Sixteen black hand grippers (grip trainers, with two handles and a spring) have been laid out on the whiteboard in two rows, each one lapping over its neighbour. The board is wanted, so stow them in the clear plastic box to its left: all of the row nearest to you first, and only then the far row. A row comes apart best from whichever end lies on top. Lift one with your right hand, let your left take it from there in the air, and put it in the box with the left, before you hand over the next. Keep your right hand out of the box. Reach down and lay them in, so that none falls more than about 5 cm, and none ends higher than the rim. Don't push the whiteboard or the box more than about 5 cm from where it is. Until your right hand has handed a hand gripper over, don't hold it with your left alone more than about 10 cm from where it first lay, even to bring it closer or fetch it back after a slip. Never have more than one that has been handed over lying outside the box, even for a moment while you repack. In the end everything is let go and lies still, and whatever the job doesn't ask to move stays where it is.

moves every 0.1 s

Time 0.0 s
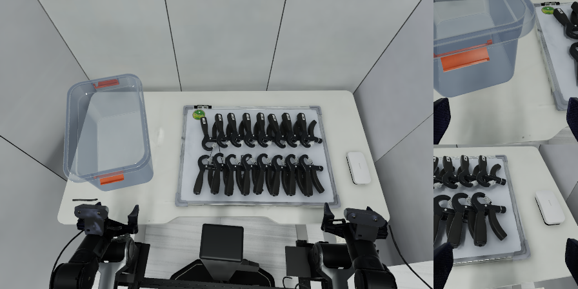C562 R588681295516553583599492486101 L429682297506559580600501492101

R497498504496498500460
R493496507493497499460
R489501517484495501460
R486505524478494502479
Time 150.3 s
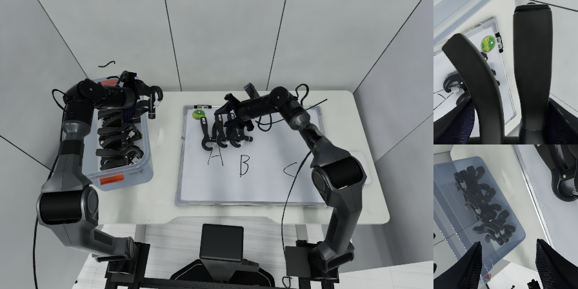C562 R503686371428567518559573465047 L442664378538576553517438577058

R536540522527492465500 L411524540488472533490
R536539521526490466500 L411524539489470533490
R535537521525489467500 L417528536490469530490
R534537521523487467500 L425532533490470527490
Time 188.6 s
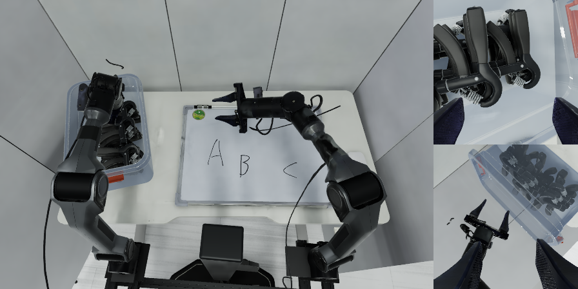C562 R498661364411537525513575435046 L415676379472588538505462592076

hold
hold
hold
hold
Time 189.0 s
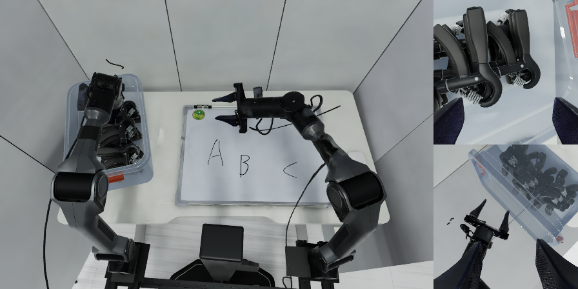C562 R498661364411537525513575435046 L415676379472588538505462592076

done
